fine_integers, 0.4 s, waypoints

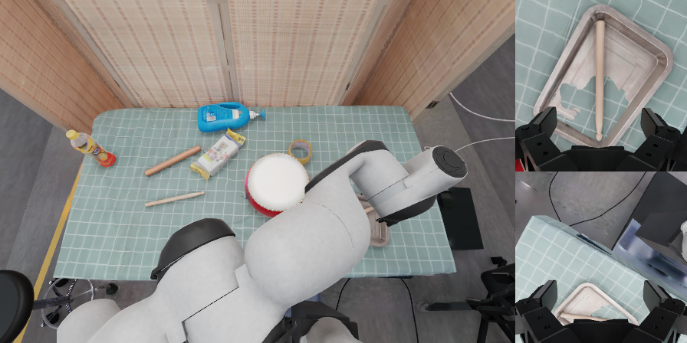R 189 -510 308, -1 5 -100, -59 80 4, 85. L 405 -360 154, -1 1 -100, -91 -42 0, 85. Camera 197 -22 876, 39 4 -92, 7 -100 -1
18857,-51028,30768,-9791,29759,730,8492,40501,-36014,15446,-26472,16893,145,8499

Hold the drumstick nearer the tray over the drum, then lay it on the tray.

done
